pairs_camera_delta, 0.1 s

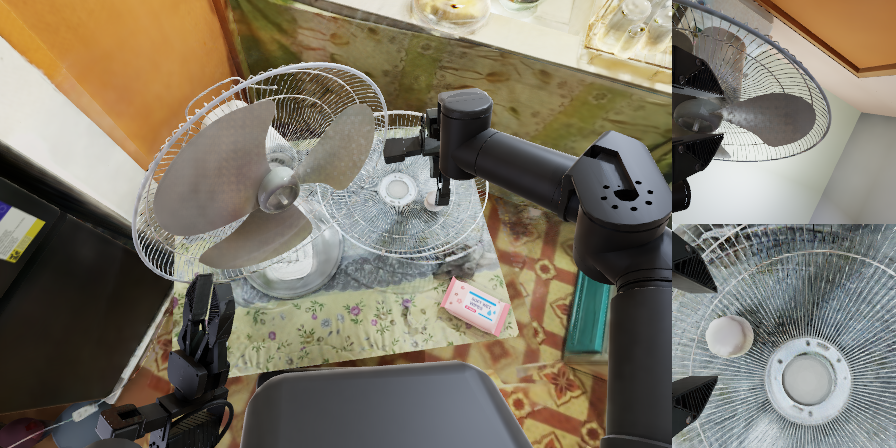R 245 -87 897, 16 44 89, -2 -89 45, 74. L -177 88 530, 21 -97 -13, 79 25 -57, 36. Camera 898, 0 -35 -94

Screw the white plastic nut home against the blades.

R: position x=+1 y=+9 z=+12 rotation rx=-0.3 ry=+0.0 rz=+0.0 grip=-1 | L: position x=-7 y=-12 z=-2 rotation rx=-0.6 ry=-1.3 rz=+0.5 grip=-1
